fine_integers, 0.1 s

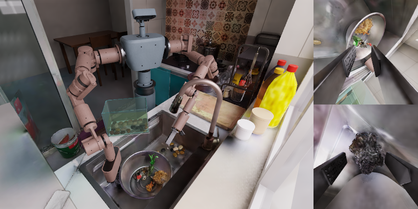R 533 -424 -154, -4 2 -100, -84 55 5, 79. L 561 -105 3, 26 -72 -65, 66 -36 66, 30. Camera 1101 -463 706, -73 38 -56, 46 89 0
53256,-42447,-15445,14801,-27378,-558,7906,56111,-10541,329,20677,9604,-968,2958

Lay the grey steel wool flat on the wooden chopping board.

53151,-42437,-16054,14823,-27368,-582,7998,56102,-10558,336,20679,9598,-969,2918
